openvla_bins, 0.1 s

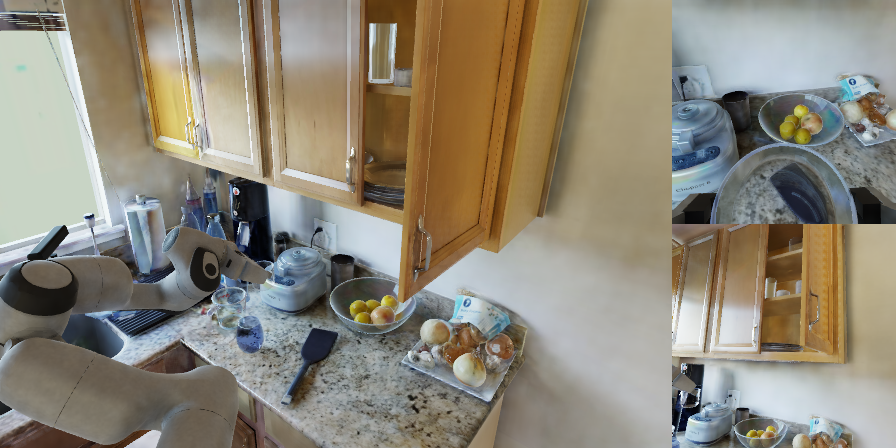R -219 128 1246, 63 32 70, 64 30 -71, 71. Camera 938, 0 -92 -40

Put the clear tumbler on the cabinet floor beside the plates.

140 118 120 128 131 129 210
